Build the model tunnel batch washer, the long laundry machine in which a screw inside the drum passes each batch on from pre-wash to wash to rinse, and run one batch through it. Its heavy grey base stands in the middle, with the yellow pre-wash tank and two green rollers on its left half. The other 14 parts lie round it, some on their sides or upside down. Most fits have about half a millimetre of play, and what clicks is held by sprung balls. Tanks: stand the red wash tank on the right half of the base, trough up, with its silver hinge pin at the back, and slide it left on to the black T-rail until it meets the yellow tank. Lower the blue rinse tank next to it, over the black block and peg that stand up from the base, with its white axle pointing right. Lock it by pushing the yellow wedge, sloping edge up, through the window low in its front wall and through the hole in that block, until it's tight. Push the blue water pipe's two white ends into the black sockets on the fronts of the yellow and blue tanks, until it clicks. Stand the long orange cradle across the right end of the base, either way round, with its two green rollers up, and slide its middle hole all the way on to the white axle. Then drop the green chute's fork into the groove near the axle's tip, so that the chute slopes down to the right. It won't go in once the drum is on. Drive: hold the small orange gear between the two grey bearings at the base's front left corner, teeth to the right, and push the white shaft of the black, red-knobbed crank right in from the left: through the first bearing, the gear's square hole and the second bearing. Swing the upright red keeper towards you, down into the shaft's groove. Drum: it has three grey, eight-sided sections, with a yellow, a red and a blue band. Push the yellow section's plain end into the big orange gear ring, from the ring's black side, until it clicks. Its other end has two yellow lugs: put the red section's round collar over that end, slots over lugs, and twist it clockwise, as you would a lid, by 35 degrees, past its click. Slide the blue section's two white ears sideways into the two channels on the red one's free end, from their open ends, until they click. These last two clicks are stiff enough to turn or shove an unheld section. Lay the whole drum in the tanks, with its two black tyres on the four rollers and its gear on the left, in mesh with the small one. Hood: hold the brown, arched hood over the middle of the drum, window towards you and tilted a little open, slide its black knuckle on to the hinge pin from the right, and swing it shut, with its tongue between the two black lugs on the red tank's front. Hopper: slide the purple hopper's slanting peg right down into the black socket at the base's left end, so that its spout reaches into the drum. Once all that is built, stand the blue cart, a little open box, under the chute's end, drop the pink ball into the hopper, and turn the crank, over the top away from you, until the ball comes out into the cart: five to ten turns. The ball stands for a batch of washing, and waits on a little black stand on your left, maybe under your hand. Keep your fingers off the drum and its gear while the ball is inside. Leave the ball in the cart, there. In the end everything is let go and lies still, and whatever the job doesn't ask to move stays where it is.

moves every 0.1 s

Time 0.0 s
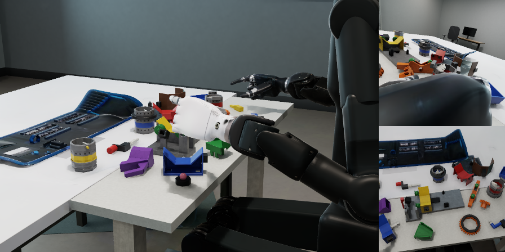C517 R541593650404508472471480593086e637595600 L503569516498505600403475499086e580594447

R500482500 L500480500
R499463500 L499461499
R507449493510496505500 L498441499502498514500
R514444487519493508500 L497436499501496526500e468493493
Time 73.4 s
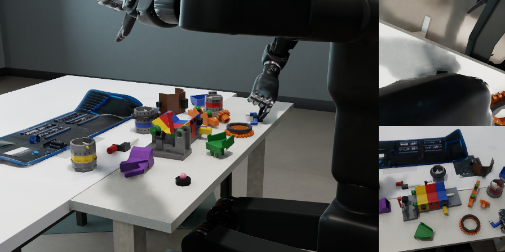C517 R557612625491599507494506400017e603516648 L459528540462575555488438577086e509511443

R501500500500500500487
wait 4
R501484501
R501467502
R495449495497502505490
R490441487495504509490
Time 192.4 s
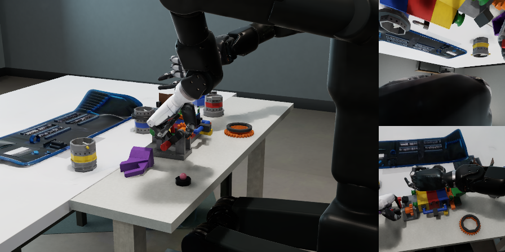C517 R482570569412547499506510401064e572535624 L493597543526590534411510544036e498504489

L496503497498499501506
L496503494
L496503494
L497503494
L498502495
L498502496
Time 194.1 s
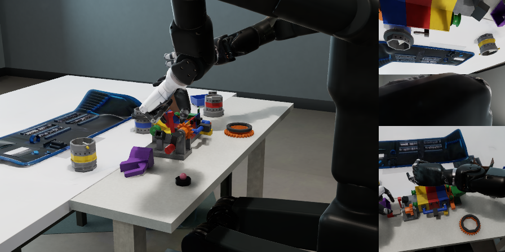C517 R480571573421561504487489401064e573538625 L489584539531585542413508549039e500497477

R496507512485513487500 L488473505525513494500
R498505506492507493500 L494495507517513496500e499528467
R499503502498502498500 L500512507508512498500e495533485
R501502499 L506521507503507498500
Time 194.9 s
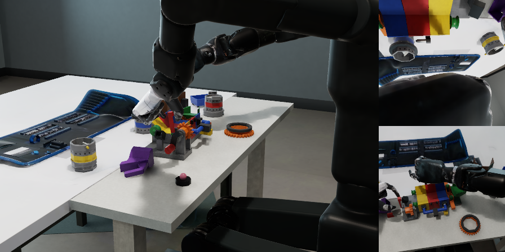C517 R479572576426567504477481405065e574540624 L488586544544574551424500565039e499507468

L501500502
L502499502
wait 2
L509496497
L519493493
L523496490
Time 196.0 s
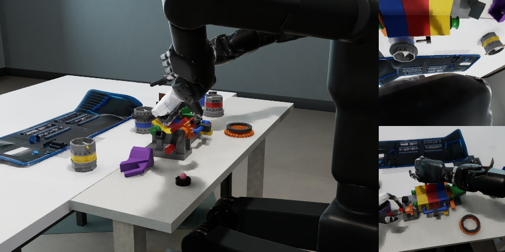C517 R479572576427568504477481405065e574540624 L501586541544573552425499566040e500508463

L510511493
L507510495
L507511495
L506510496
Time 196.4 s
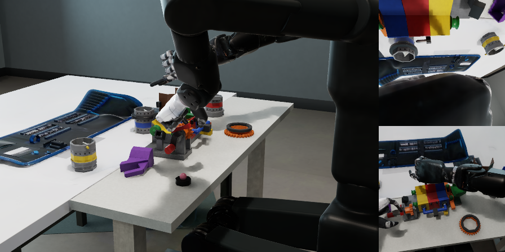C517 R479572576427568504477481405065e574540624 L503589539543573553424498565040e500511462

L506509497
L505509498
L503510498
L502510498
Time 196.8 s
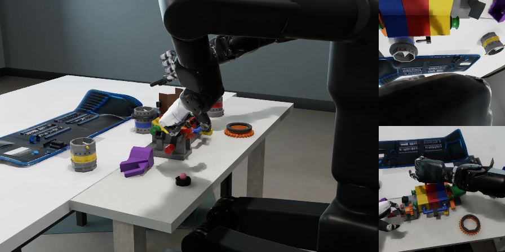C517 R479572576427568504477481405065e574540624 L504591539544573552424499565040e500513463

L502507498
L501504498
L501504498
L501503498
L501503498
L501503498
L501503498
L501503499
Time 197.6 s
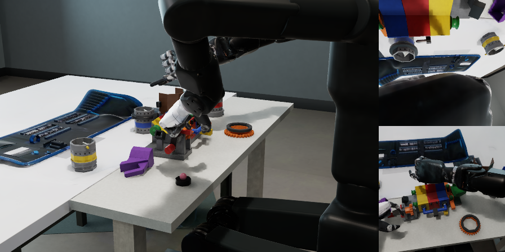C517 R479572576427568504477481405065e574540624 L504592539543573553424498565040e500513463

L500502499
L500502499
L501502499
L500502498
L500502499
L501502499
L501502499
L500502499
L500502499
L498487495
L496472491499499499500
L476463500501494498500
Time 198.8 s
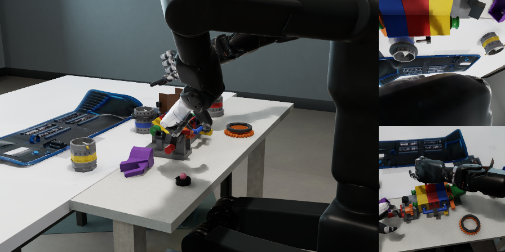C517 R479572576427568504477481405065e574540624 L505591537546574550424503565040e501511461

L456458513503489498500
L454471523502490498500
L462485527501493496500
L468496528499494494500
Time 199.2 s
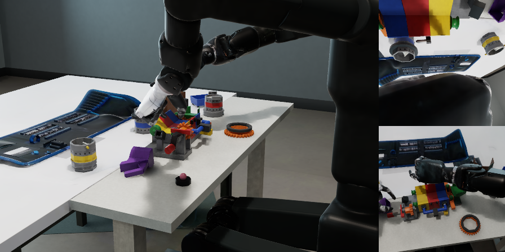C517 R479572576427568504477481405065e574540624 L488584541544571555415513551040e501505464

L481495520500497497500
L484501520500497496500
L481510522499495493500
L477513524498494494500
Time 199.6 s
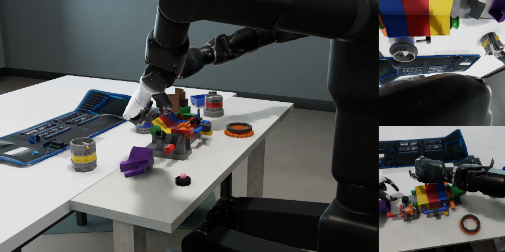C517 R479572576427568504477481405065e574540624 L479587548546569556413521544040e498507473

L488509517499497495500
L496509515500499498500
L500511514500499498500
L502512513
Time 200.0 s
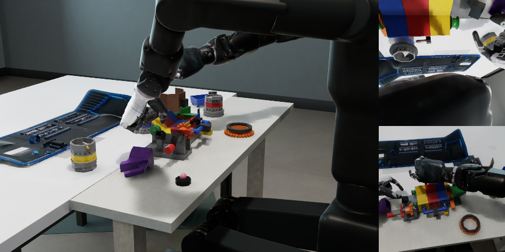C517 R479572576427568504477481405065e574540624 L478593553547568555413527541040e497512480

L502509512500500499500
L500504508
L501502507
L501501507
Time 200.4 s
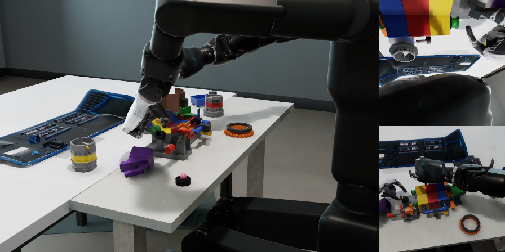C517 R479572576427568504477481405065e574540624 L478596555548569555413528541040e497514483

L502502508
L501501508
L501501507
L500500506503500501500
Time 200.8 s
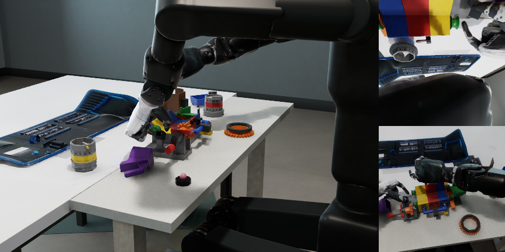C517 R479572576427568504477481405065e574540624 L480599557549568554414529541040e496516484

L499497505503500501500
L498495504
L497493505
L497493505
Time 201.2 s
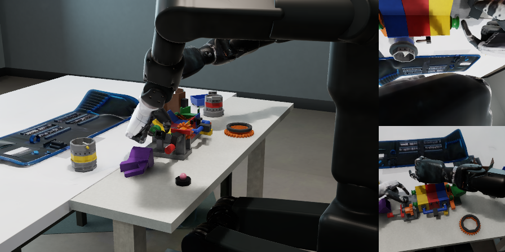C517 R479572576427568504477481405065e574540624 L480600557549568555414529541040e496517485

L498493504
L498495502
L499496502
L499498501
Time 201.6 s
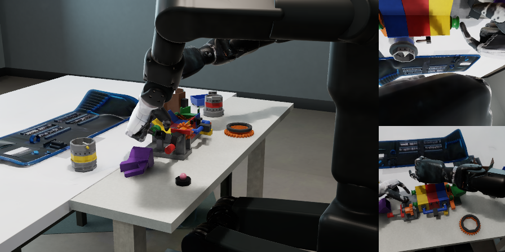C517 R479572576427568504477481405065e574540624 L480599558548568556413527542040e496517485

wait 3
L501500504
L503500508
L504499508
L506499508
L505498507
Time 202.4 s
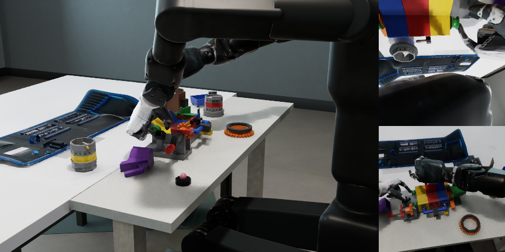C517 R479572576427568504477481405065e574540624 L480599560547568556413527541040e496517486

L507498509
L509498510
L511498512
L510498511
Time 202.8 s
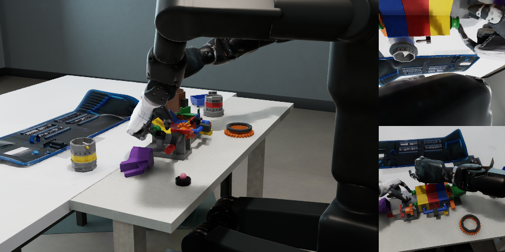C517 R479572576427568504477481405065e574540624 L480599560546569556412527539040e496517486

L510498511501502498500
L510497511502502498500
L510497511502503499500
L510497511502503499500
L510497510502502498500
L510497510502503498500
L510497511502503499500
L510497511502502499500
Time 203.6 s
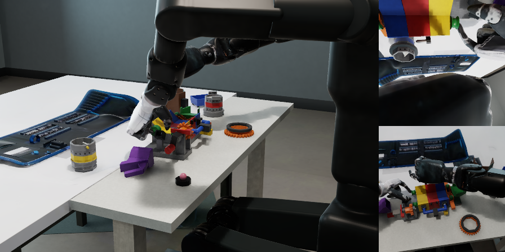C517 R479572576427568504477481405065e574540624 L480599560545569556412527538040e496517487

L510497511502503498500
L510497510502503498500
L510497511502502498500
L510496511502502498500
L511496513502503499500
L514496515502503499500
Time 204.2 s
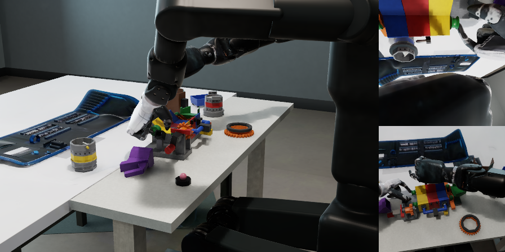C517 R479572576427568504477481405065e574540624 L480599560545570556411526538040e496517487

L513496514502503499500
L513495513502503498500
L513496513502503498500
L513496512502503498500
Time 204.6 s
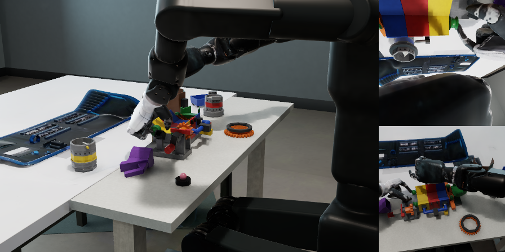C517 R479572576427568504477481405065e574540624 L480599560544570556411526538040e496517487

L513496512502503498500
L512496512502503498500
L512496512502503498500
L512496512502503498500
L512496512502504498500
L512496512502504498500
L513496512503503497500
L513496512503503497500
L512496512502503498500
L512496512502503498500
L514496514503503498500
L516496515503503498500
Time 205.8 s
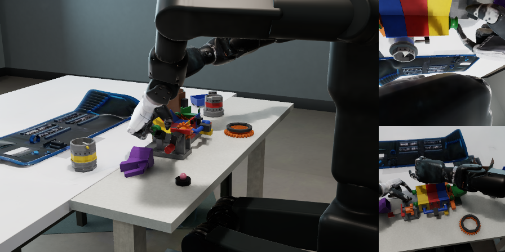C517 R479572576427568504477481405065e574540624 L480599561544570556411526537040e496517488

L518496517502504497500
L519496517502504497500
L518496516502504497500
L518496514502504497500e501497511
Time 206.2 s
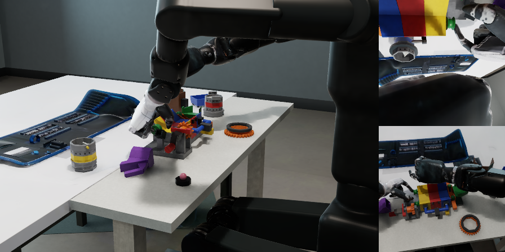C517 R479572576427568504477481405065e574540624 L480599562543570556411526537040e496517489

L517497513502504497500
L516497513503505498500
L517497512503504497500
L517497512503504497500
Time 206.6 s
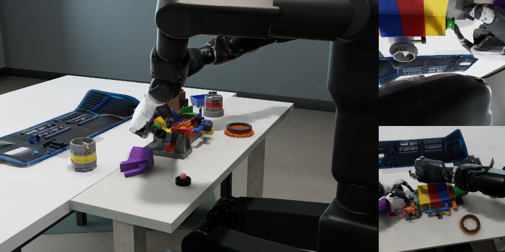C517 R479572576427568504477481405065e574540625 L481599562543570556411525537040e497516489

L516497512502504497500
L516497512502504497500
L516497512502504497500
L516497512502504497500
L516497512502504497500
L516497512502504497500
L516497512503504497500
R508501514498506498500 L503491499502504497500
R517502528496512496500 L490486485502504497500
R526505544494518494500 L474479470502503502500
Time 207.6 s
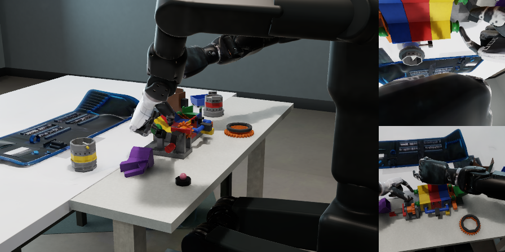C517 R483573581430571509466479408065e578540628 L481595561549567555414527543040e497514486

R532506554494521492500 L457478457500499507500
R535508556495523491500 L454481454496505519532
R535507557496524491500 L461485459494513530532
R535506555496524491500 L468486468495517532516
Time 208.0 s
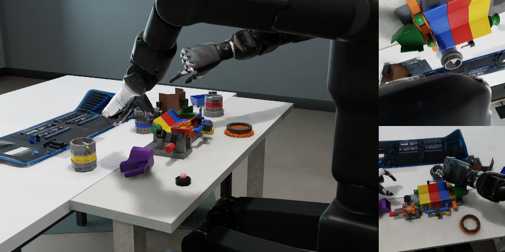C517 R494575598443579522440478423065e589542637 L468589548536580548415507553068e497509478

R535506554496524491500e531507516 L473489473494518531505
R535506553496525490500e528509512 L474492475494518531500
R536508552496526489500 L476494476494519530500e502503481
R535508551496527489500 L477496477493520529500e502506480
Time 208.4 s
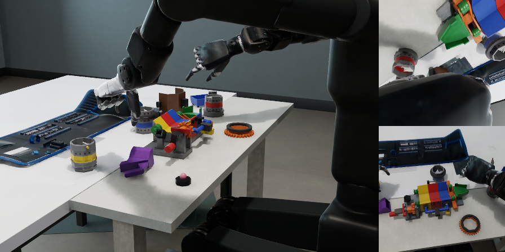C517 R509579621469588535412487454065e599544642 L460584542506594532447476581070e498506474

R534505551496527489500 L475498476493518529500
R531503548495525490500e514507504 L477503475491519528500
R528503546495524491500e512510502 L478504476489520527500
R517505527496515495500 L477507479487521526500e499510495
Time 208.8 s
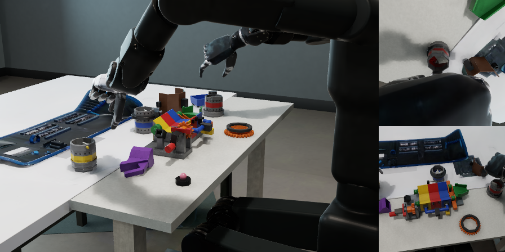C517 R520580639493593535401498486065e603545643 L453584535476594523487473596070e498508472

R507504510499505498500 L477508483486522526500e499513497
R502501502 L475513486485520524500
L473518487482518522500
Re502508497 L476525495487511514500
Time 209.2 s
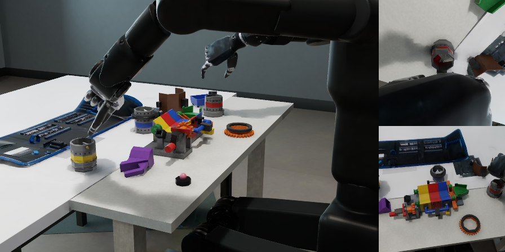C517 R521580641495594535401498489065e604545643 L444589531452587514521496598070e497513475

Re502509497 L479530501494503506500e497537516
R501502499 L489524499497500502500e499528506
L497515495
L499506494
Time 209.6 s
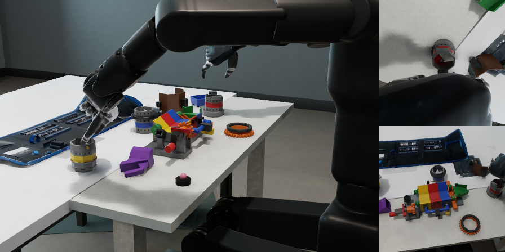C517 R522581641495594534401499489065e605547643 L441595532450585513524499597070e497521479

L498503494
L498502494
L498502494
L498502495
